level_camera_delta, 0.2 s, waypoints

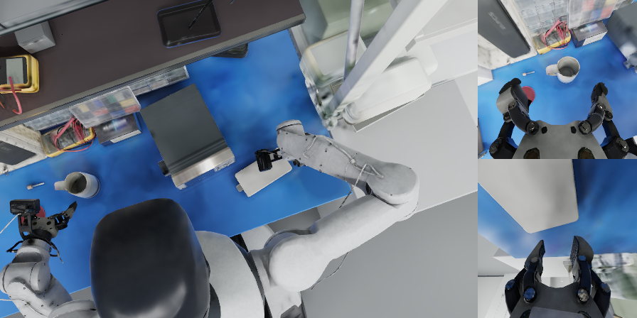R 173 1349 250, 12 99 4, -24 -1 97, 51. L -560 1203 69, -4 59 81, 100 1 5, 120. Camera 1394, -1 99 16, 100 1 0

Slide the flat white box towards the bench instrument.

R502520499499500500499
